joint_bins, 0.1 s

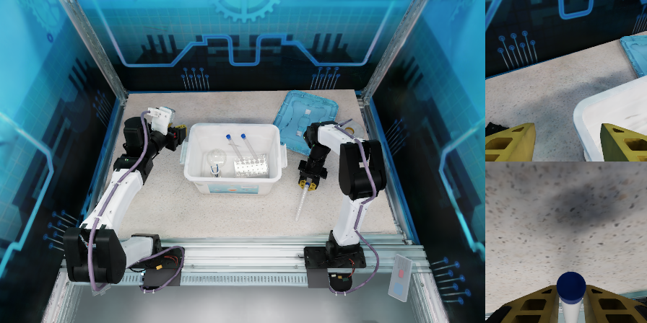R joints 8 113 75 -76 -12 29, 246 -234 47, -42 15 -89, -37 -93 3, 14. L joints -3 68 47 -2 21 8, 380 225 251, 85 -39 -36, -42 -91 0, 43. Camera -165 2 959, 50 0 -87, 0 -100 0

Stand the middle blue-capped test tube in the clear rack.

128 128 128 128 128 128 22 128 128 128 128 128 128 117
